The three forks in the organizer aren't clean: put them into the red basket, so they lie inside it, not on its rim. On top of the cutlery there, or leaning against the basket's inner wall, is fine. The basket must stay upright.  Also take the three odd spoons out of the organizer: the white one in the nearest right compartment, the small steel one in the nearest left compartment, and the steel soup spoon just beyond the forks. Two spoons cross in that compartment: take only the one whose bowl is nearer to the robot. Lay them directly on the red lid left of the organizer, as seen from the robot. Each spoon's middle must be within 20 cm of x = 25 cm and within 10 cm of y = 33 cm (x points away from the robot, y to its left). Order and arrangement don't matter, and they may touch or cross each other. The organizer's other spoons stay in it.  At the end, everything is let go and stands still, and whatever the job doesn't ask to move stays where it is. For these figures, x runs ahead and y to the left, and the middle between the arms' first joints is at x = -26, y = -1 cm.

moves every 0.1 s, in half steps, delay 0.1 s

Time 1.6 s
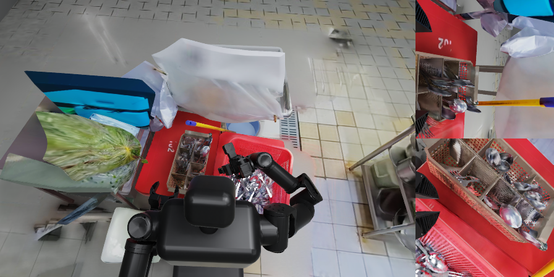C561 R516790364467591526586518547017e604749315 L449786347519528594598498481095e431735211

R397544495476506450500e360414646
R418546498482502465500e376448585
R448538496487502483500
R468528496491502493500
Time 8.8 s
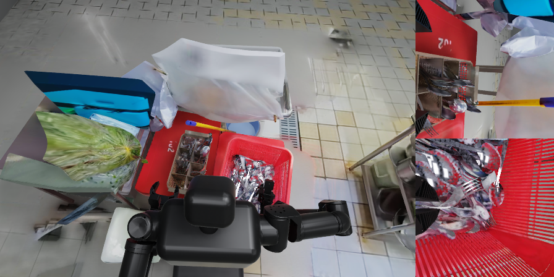C561 R586829354519569570598494480009e630729288 L449786347519528594598498481095e431735211

R502502500498500500528
R502502500498500500528
R502500502500500500523
R498500502500500500509
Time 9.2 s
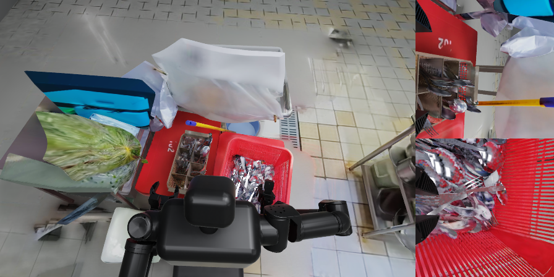C561 R587830353519570569598494480033e630729288 L449786347519528594598498481095e431735211

hold
hold
hold
hold
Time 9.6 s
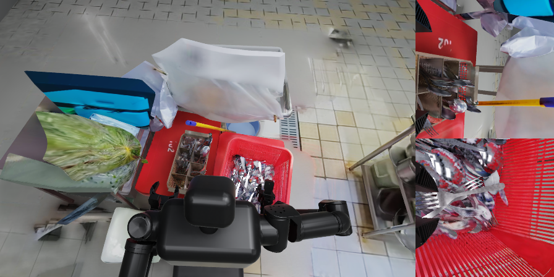C561 R587830353519570569598493480035e630729287 L449786347519528594598498481095e431735211

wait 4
R500488496
R497476490
R495452482
R490434477
R467430492498492504500
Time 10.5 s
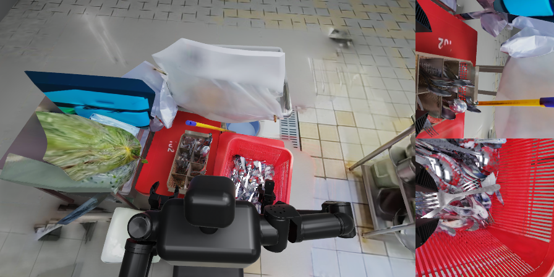C561 R586823351519570569598493480035e631725285 L449786347519528594598498481095e431735211

R445432512494484504500
R426430535494478506500
R415430548492474507500
R413432550492472507500
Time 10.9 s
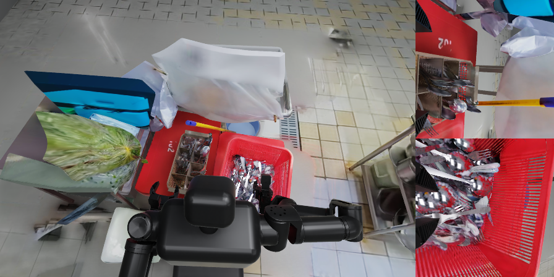C561 R574810353509575566600495492035e633719283 L449786347519528594598498481095e431735211

R409430552494472506500
R405442547492470505500
R403448543492468503500
R400460533484458495500
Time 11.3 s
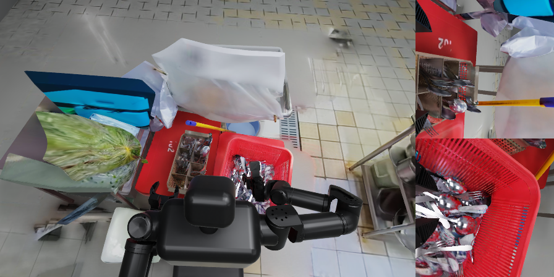C561 R552798362491581558599499517035e630719296 L449786347519528594598498481095e431735211

R398470529479450487500e452526614
R394474531479448483500e431530627
R389486524477450486500
R389488524477450486500
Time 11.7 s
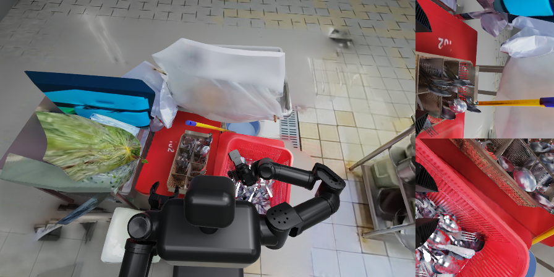C561 R530795364481592535584496554035e616721320 L449786347519528594598498481095e431735211

R393490521477450484500
R399502519481452481500
R405512517483454479500
R419530512492456476500
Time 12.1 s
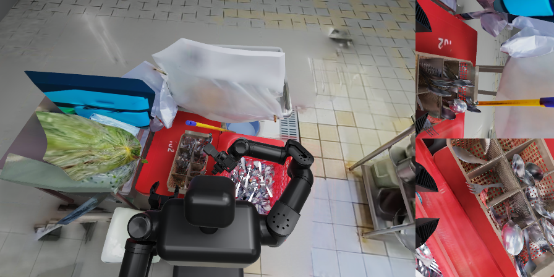C561 R508795366485598513557498582035e590719342 L449786347519528594598498481095e431735211

R429540515504458476500e363498542
R452538505505470480500
R466524502503482488500
R488514505502492494500
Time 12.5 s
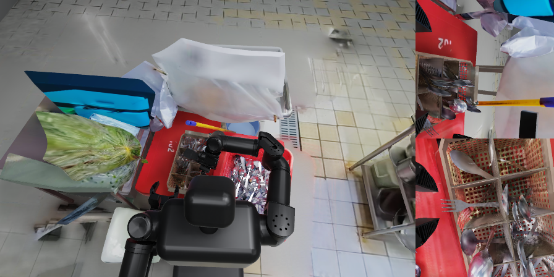C561 R496801368495599514536489593035e568717349 L449786347519528594598498481095e431735211

R498506500e492488503
R504504500e500486502
R504500504
hold
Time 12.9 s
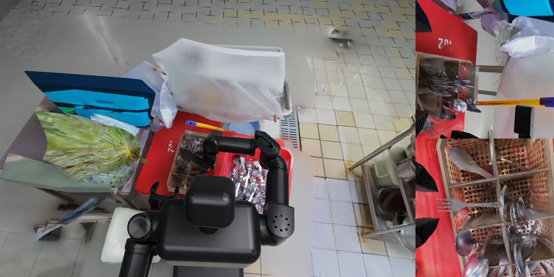C561 R496802368496599514535488593035e566716350 L449786347519528594598498481095e431735211

hold
hold
R500508500
R500516502
R500534502
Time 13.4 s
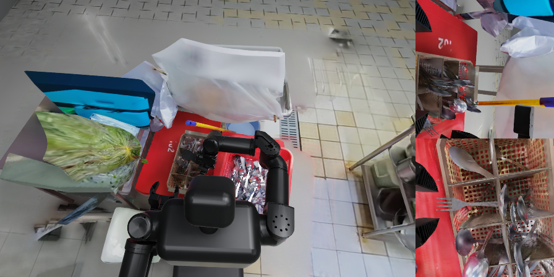C561 R496803368496599514534488593035e565717350 L449786347519528594598498481095e431735211

R498550504e492510499
R498550500e490506501
R502542504
R500534506
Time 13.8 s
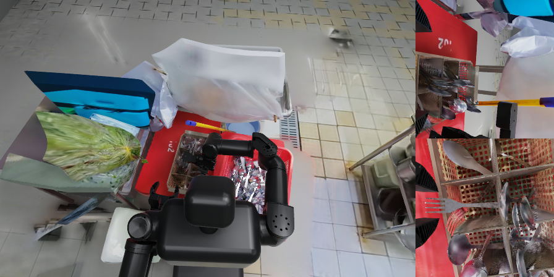C561 R496811370496599515534488593035e564719350 L449786347519528594598498481095e431735211

R498532500
R498524500
R500518498
R500510498
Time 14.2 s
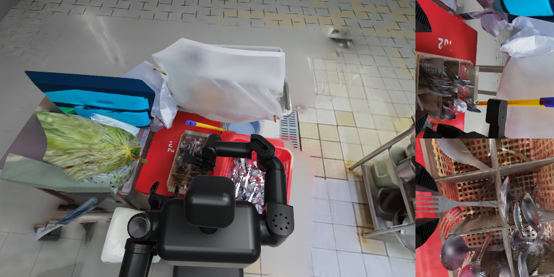C561 R495816370496599514534488593035e563721349 L449786347519528594598498481095e431735211

R500504498
R498502498500500500465
R498502498500500500465
R500502498498500500475
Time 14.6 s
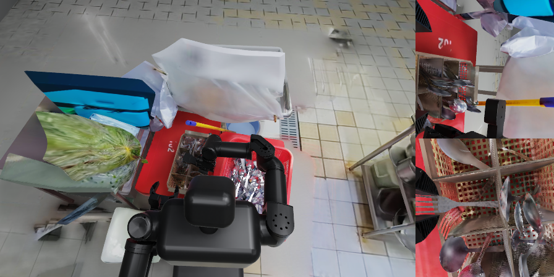C561 R495816370496599514534488593023e563722349 L449786347519528594598498481095e431735211

R500502500498502500478
R500502500500502500478
R500502498500500500478
hold
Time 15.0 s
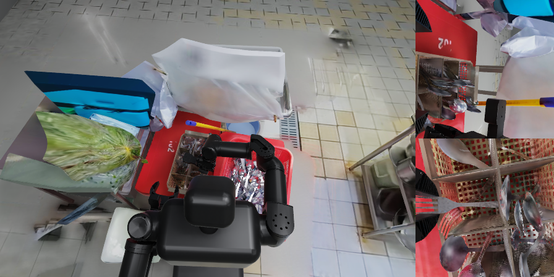C561 R496816370496599514535488593023e563722349 L449786347519528594598498481095e431735211

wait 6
R500488498
R500476498
R502448504
R505426510
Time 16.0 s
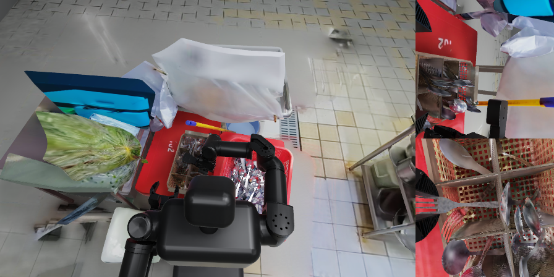C561 R496812368496599512535490593023e566719349 L449786347519528594598498481095e431735211

R515414511505508510490
R528412506505514518490
R548410503506522528490e627464475
R554406496506526536490e651478451
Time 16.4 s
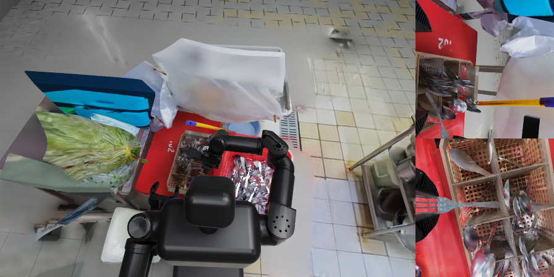C561 R500797368488598513543493590023e576713348 L449786347519528594598498481095e431735211

R550428499506522528490
R530450496503514520490
R512476495501506510490
R504490502
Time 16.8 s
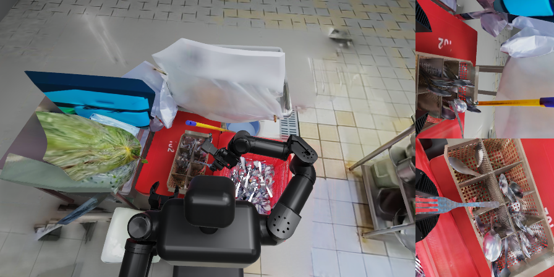C561 R508784367472594519555500583023e597711340 L449786347519528594598498481095e431735211

hold
R500496504
R500496504
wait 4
R518498497504506504490
R536498492507512508490
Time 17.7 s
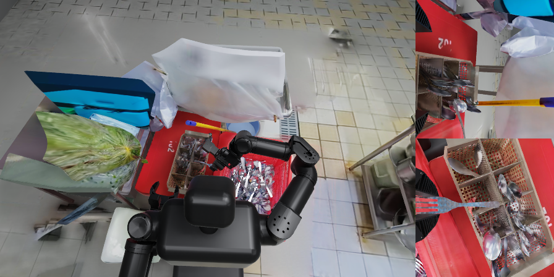C561 R509784367471594520557500582023e603712336 L449786347519528594598498481095e431735211

R569500477511520511490
R592498468515526517490
R604502463515530519490
R602504463515530519490
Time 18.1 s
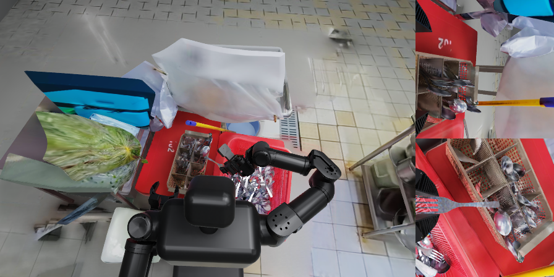C561 R527783363466587536572499570023e620713317 L449786347519528594598498481095e431735211

R604514473517532511490
R605522479514534503490
R601534483512534501490
R604540491514536499490
